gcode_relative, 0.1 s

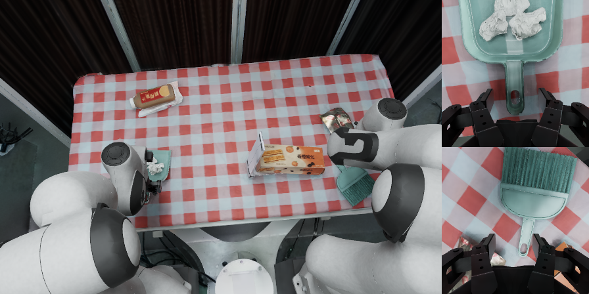R 373 -393 81, -1 -3 -100, -64 77 -2, 48. L 303 294 61, -3 0 -100, -12 -99 1, 59. Camera 7 57 1192, 36 -2 -93, -7 -100 -1

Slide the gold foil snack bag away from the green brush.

T1 G91 G1 X8.8 Y-8.3 Z0.4 A0.5 B-0.4 C3.6 S84.9
T2 G91 G1 X-0.2 Y-0.1 Z5.6
